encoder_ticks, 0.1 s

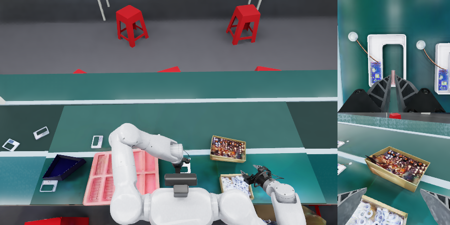R joints 5 50 -33 -120 51 8 34, 244 -396 171, 74 31 -60, 37 -93 -3, 82. L joints -8 -79 46 -102 -86 38 -2, 302 -11 33, 0 -14 -99, -100 0 0, 5. Camera -143 29 1316, 56 1 -83, 0 -100 -2
2103,2617,1670,680,2629,2134,2436,82,1960,1154,2566,886,1070,2476,2022,5

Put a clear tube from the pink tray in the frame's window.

2103,2617,1670,680,2629,2134,2436,82,1967,1150,2569,892,1073,2472,2024,0
